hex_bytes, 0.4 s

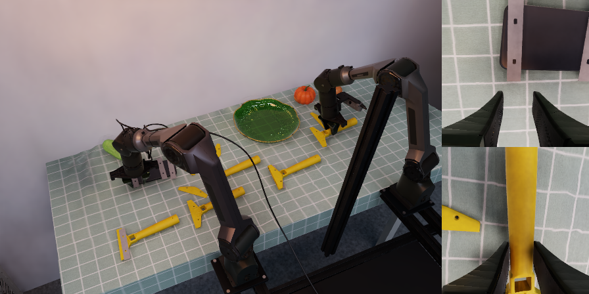R 398 974 1052, 24 97 -3, 50 -15 -86, 23. L -266 964 800, -6 98 17, 94 0 34, 29. Camera 1016, 0 71 70, 100 0 0

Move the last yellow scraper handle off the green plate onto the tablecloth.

8007FD7F97EC8077ECCF18028077FC800800800B3C
